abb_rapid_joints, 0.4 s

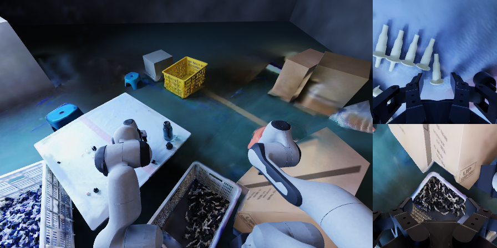R joints 1 -42 1 -154 -1 112 44, 326 -299 311, 0 -3 -100, -100 -5 0, 85. L joints 2 40 11 -104 -11 143 43, 629 446 20, -1 0 -100, -93 -37 1, 44. Camera -89 80 1114, 67 -1 -74, -2 -100 -1
T_ROB_R: MoveAbsJ [0.8,-41.6,0.9,-153.8,-0.9,112.1,44.2], vmax, fine, tool0;
T_ROB_R: g_MoveTo 84.9;
T_ROB_L: MoveAbsJ [2.3,40.0,10.7,-103.9,-11.1,142.5,42.8], vmax, fine, tool0;
T_ROB_L: g_MoveTo 44.3;

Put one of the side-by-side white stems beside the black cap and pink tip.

T_ROB_R: g_MoveTo 85.0;
T_ROB_L: MoveAbsJ [2.7,39.9,10.4,-103.7,-11.2,142.4,43.3], vmax, fine, tool0;
T_ROB_L: g_MoveTo 44.4;
